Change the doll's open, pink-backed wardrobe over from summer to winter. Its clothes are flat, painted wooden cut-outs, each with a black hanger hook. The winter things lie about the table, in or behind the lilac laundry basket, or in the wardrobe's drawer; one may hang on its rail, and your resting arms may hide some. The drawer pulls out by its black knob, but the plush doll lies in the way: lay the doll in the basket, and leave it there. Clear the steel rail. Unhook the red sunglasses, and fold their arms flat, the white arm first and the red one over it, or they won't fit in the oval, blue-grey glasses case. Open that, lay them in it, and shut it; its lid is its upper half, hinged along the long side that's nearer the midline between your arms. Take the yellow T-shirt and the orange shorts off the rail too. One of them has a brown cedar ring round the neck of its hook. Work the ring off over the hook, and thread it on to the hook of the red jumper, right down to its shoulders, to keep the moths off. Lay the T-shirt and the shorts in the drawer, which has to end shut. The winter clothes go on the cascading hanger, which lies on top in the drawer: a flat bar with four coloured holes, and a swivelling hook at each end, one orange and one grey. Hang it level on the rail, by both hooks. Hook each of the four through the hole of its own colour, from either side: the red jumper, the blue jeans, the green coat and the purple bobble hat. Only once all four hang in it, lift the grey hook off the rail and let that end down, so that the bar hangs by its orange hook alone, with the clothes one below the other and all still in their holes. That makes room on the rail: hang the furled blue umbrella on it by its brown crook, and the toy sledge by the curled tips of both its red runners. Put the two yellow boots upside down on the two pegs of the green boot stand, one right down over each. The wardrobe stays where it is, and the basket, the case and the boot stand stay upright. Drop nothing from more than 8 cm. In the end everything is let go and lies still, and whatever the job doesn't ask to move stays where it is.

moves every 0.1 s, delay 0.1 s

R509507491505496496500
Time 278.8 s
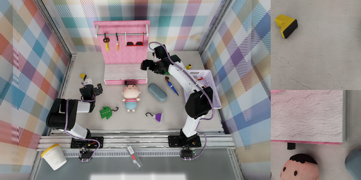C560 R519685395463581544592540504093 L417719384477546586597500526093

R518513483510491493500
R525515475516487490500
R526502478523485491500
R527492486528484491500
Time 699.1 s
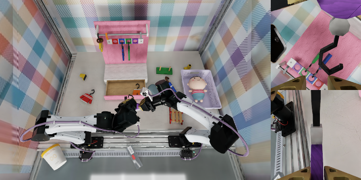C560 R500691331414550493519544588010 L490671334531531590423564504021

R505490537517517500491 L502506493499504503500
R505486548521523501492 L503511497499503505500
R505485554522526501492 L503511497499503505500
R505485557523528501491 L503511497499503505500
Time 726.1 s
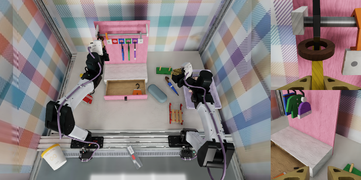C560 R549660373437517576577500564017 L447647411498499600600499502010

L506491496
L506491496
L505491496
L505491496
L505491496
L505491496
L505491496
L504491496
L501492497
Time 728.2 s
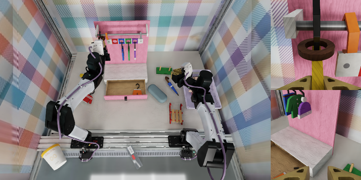C560 R549660373437517576577500564017 L449646411499499600600499501010

L499496498
L499495498
L499496498
L499495498
L499496498
L499496498
L499496498
L499495498
L499495498
L499495498
L499496498
L499496498
L499496498
L499496498
L499496498
L499496498
L499496498
L499496498
L499496498
L499497498
hold
L500498498
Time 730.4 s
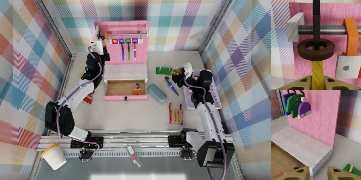C560 R549660373437517576577500564017 L448644410499498600600498501010

L500497497501500500492
L500496495
L501496495501501499492
L501497494
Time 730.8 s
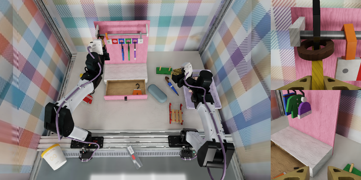C560 R549660373437517576577500564017 L448643409499497600600498501010

L501495493502501499492
L501493491
L501492491503501499492
L501492489503501499492
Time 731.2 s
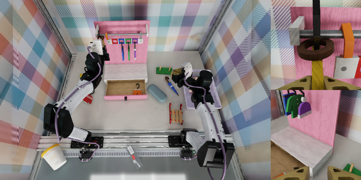C560 R549660373437517576577500564017 L448643408499498600600499501010

L500492488504501499492
L500492486505501498492
L499494488504501498492
L500494489505501498492
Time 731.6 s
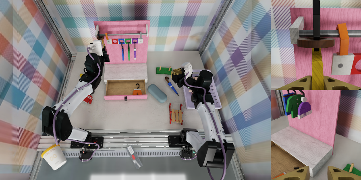C560 R549660373437517576577500564017 L449642405500498600600498500010

L500497490504501499492
L501504491
L501506492
L501507495
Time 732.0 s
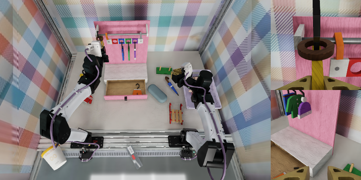C560 R549660373437517576577500564017 L449639402501494600600497499010

L500508498
L500509500
L500509500
L500509500
L500509500
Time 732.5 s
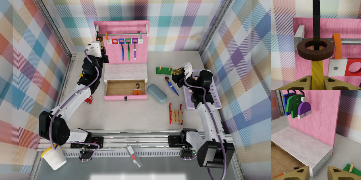C560 R549660373437517576577500564017 L449638401501494600600497499010

L500508500
L500506501
L500504501
L501503501
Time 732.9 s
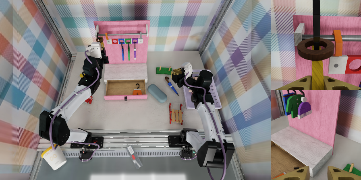C560 R549660373437517576577500564017 L449639401501493600600497499010

L501504501
L500504501
L501505501
L501505501
L501505501
L501505501
L501505501
L501505501
L500505501
L501505501
L501504501
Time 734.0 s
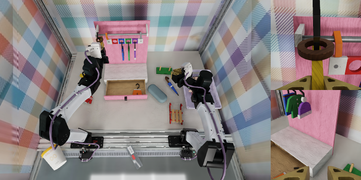C560 R549660373437517576577500564017 L449639401501493600600497499010

L500503501
L500503501
L500503501
L500503501
R494500500504499497518 L501512488498506501492
R487500500509498493518 L502521476497511502492
R484500501512498491510 L503523468497514502492
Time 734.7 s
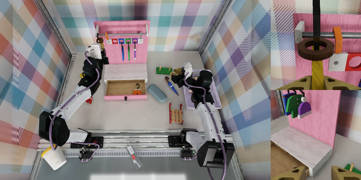C560 R548660373437517575576499564029 L449642399502495600600497497010

R483501501515499489500 L508519466499517502492
R485503502516500488500 L510520468499519502492
R487505503516501488500 L512524471497519502492
R487503503517501488500 L521524476497519502492
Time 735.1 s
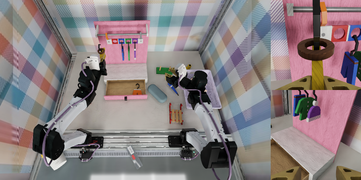C560 R540659372433514573571483568034 L450651386519497598598499481010

R487503503518501488500 L530524479498519502492
R487503503517501489500 L533525481498518502492
R487504504517501489500 L539524485499517501492
R487504505517501488500 L542518487501517500492
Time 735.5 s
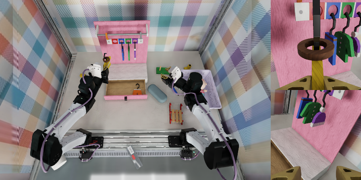C560 R534659371432510572566466567034 L457661380533503594594500467010

R487505505516501488500 L542513490502515500492
R486505504517501488500 L543516494501514500492
R486505503517501488500 L543521495500514501492
R486506503516501489500 L542522495500513501492
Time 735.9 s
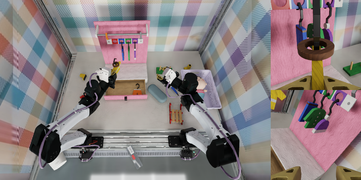C560 R528659371430507571559450563034 L470665376547502588588500453010

R484505503518500488500 L529514497501509500492
R481505503521500486500 L516506499502506500492
R478505503523500485500 L507499501502503499492
R477505503524500484500 L505499501502503500492
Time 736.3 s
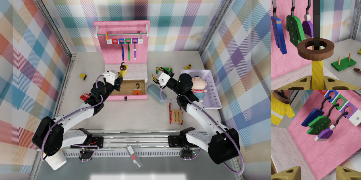C560 R521659371427505569550436558034 L476669375552502585586500448010

R478504503524500484500 L504502501
R478503503524500484500 L504504501
R478501503525500485500 L504504501
R477498503526500485500 L505505501
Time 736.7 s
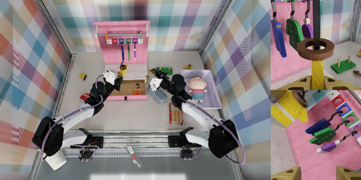C560 R512662371424504565535419546034 L476668375552501585585500448010

R477495503526499485500 L505505501
R477491503527499486500 L504505502
R478487504526499487500 L504505502
R480485504525500489500 L504505502
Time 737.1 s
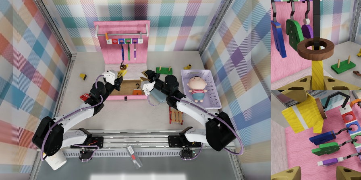C560 R503665371421504561519407530034 L476668375552501585585500448010

R484486504522500491500 L505505501
R491488504516501495500 L504505502
R493489504514502496500 L504505502
R493489503512502497500 L504506502
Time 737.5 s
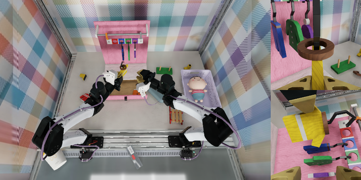C560 R498664371419503558508402516034 L476668375552501585585500448010

R491489503512501497500 L505505501
R491490503512501497500 L504506501
R492491503512501497500 L504506502
R492491503511501497500 L504506502
